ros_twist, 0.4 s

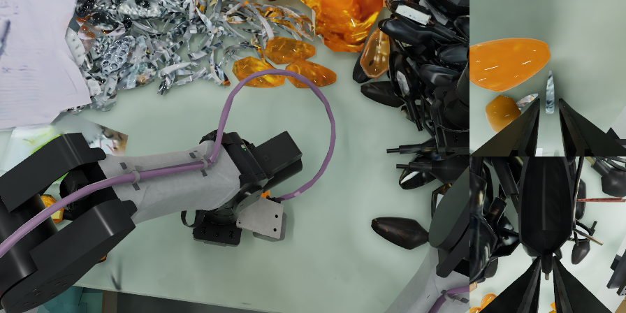R 360 -354 91, -14 -15 -98, -98 -11 16, 16. L 211 -24 13, -1 1 -100, -100 1 1, 27. Camera 4 -3 839, 36 -4 -93, 13 -99 9

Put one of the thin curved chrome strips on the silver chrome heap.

right_twist: {linear: {x: 0.000, y: 0.000, z: 0.000}, angular: {x: 0.00, y: 0.00, z: 0.00}}
right_gripper: {position: 0.031}
left_twist: {linear: {x: 0.000, y: 0.000, z: 0.000}, angular: {x: 0.00, y: 0.00, z: 0.00}}
left_gripper: {position: 0.004}
